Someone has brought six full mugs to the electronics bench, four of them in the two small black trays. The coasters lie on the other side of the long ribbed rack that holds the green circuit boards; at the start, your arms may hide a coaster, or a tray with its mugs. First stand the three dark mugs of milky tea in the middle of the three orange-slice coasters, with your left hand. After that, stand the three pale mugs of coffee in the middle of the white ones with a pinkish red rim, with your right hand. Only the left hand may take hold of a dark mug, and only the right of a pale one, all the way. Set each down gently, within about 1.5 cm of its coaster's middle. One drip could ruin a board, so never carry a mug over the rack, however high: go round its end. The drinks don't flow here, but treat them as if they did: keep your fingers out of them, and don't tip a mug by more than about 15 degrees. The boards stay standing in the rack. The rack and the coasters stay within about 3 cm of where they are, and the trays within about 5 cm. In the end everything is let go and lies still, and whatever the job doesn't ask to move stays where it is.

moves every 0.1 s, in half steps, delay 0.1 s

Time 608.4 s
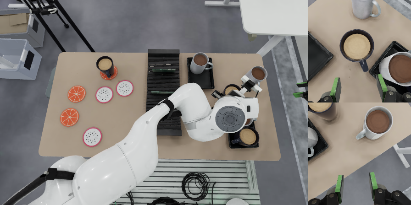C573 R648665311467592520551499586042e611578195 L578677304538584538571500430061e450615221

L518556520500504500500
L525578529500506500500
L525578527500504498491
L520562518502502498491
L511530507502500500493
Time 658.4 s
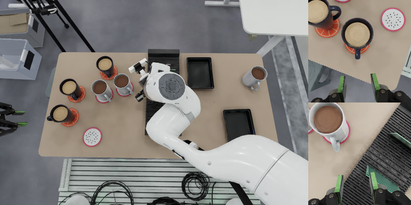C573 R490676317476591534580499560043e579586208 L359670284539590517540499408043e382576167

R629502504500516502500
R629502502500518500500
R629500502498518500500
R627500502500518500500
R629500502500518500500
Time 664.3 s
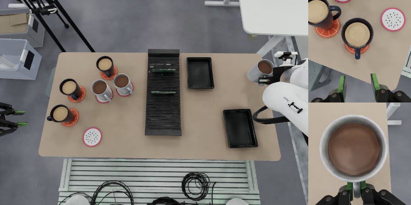C573 R628687332501591540600500499011e605580202 L359670284539590517540499408043e382576167

R502492502
R500492502
R500492500
R500496500
hold
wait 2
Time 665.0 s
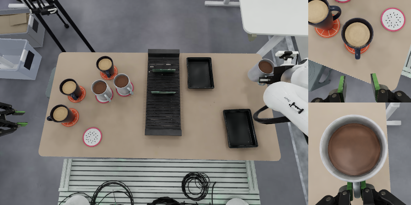C573 R628686332501591541600500499011e605580201 L359670284539590517540499408043e382576167

hold
R493500491500496500490
R486500481500492500490
R467498457500480500490
R453496441502470500490
R434498417502460502490
R425500406500454502490
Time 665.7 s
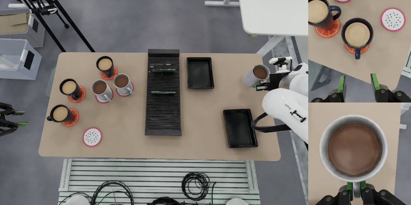C573 R621686323495592540599498517011e605578193 L359670284539590517540499408043e382576167

R421498402500452504490
R421496404500452502490
R423496406502450502490
R421500404500450502490
R421498406500452504490
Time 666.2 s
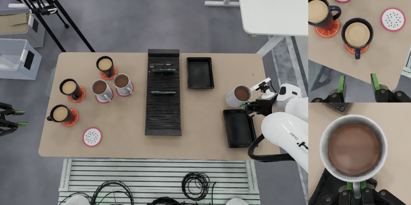C573 R600686298477592533581499559011e606575172 L359670284539590517540499408043e382576167

R423498408500452502490
R422498410500450502490
R419498408500450502490
R420496414500452502490
R420496414500454502490
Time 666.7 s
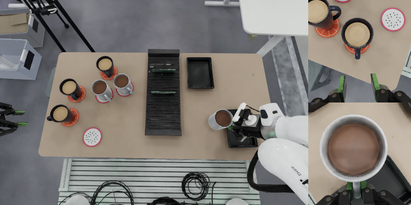C573 R579686275464591519546499589011e611578155 L359670284539590517540499408043e382576167

R414498417500454500490
R407500420500452500490
R395500427500454500490
R390500434498456502490
R383500443498470502490
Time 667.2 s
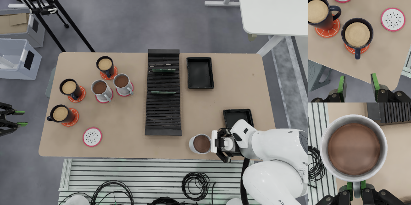C573 R555686254460592502503499600011e617581148 L359670284539590517540499408043e382576167

R381502447498484502490
R375502466
R370504474
R367504499498504500490
R368506511
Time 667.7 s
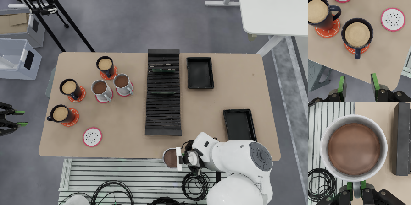C573 R524687244459591498492499600011e614578158 L359670284539590517540499408043e382576167

R369504521
R370504523500504502490
R370502525
R370502529
R373502536
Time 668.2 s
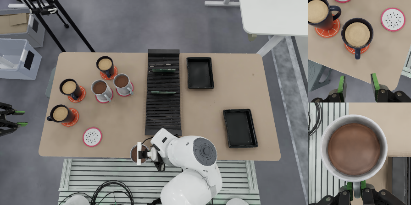C573 R490688248459591499494499600011e593576178 L359670284539590517540499408043e382576167

R374502540498504500490
R374502540
R374502540
R374502540500502500490
R374502542500504498490
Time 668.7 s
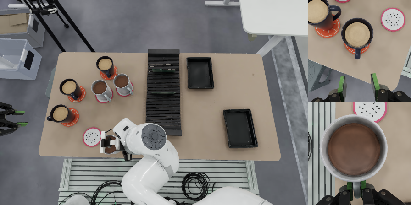C573 R458689258458591499496499600011e572584195 L359670284539590517540499408043e382576167

R381500537
R387500537
R415510530498502500490
R436520521
R467536510
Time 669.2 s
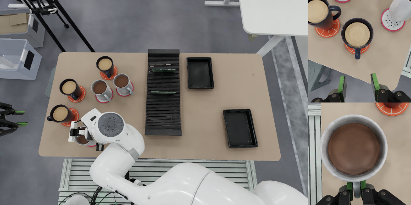C573 R431691267459591500498499600011e555598207 L359670284539590517540499408043e382576167

R484540504
R496532502
R498522502
R498512500
R498512498
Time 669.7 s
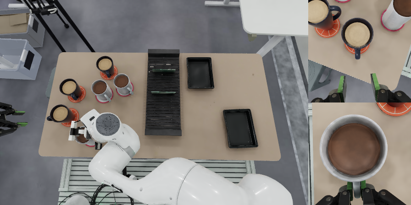C573 R428699268459591500498499600011e550603209 L359670284539590517540499408043e382576167

R498508498
R498506498
R498506498
R498504498
R498504498
R498504498
R498504498
R498504498
R500502498500502500532
R502498500500502500532
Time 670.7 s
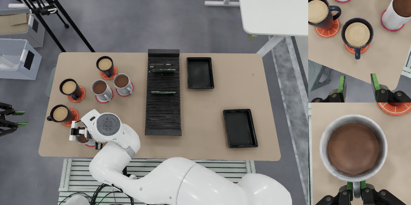C573 R428700268459591500499499600011e550603210 L359670284539590517540499408043e382576167

R504500500500500500530
R504500498500500500521
R506504497498500498513
R506502497
R504502498
